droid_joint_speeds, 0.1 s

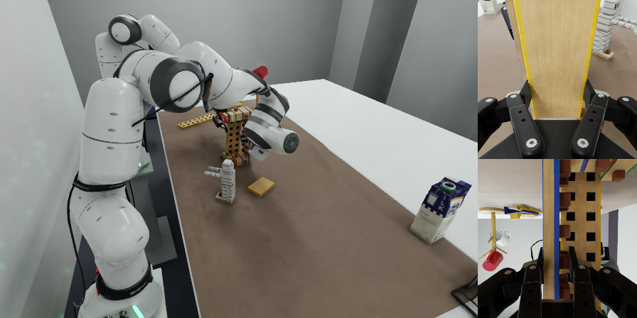R joints 25 19 -2 -116 90 117 49, 513 44 142, -7 94 -34, -100 -7 0, 28. L joints -20 1 7 -139 -87 114 136, 471 120 140, 8 -93 -35, -100 -9 1, 64. Camera 146 -903 647, 28 80 -53, 95 -33 0

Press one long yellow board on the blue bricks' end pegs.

[0.00, 0.01, 0.00, 0.01, -0.01, -0.01, 0.00, 1.00, 0.04, 0.01, -0.08, 0.01, -0.04, 0.02, -0.01, 0.73]
